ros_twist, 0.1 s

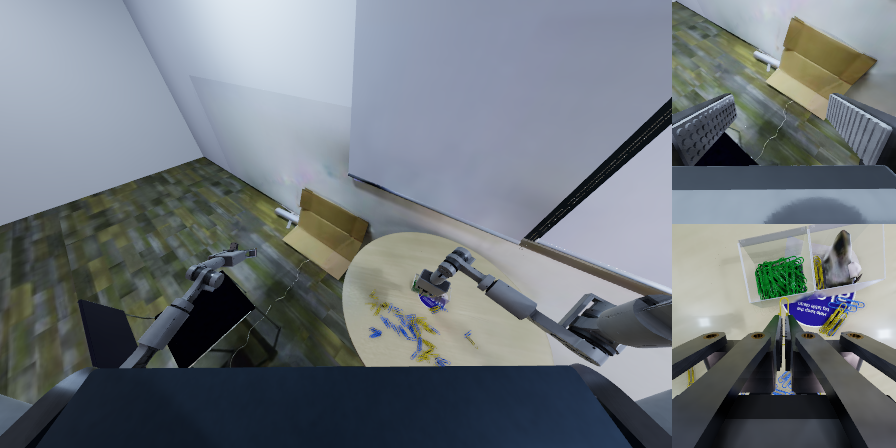R 446 -388 93, 24 -15 -96, -61 -80 -3, 2. L 615 426 184, 76 -3 -65, -1 -100 3, 81. Base. Camera 59 -2 904, 71 0 -70, 0 -100 -1

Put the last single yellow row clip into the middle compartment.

right_twist: {linear: {x: 0.067, y: -0.189, z: -0.006}, angular: {x: -0.10, y: -0.13, z: 0.62}}
right_gripper: {position: 0.001}
left_twist: {linear: {x: 0.000, y: 0.000, z: 0.000}, angular: {x: 0.00, y: 0.00, z: 0.00}}
left_gripper: {position: 0.081}
cmd_vel: {linear: {x: 0.000, y: 0.000}, angular: {z: -0.02}}
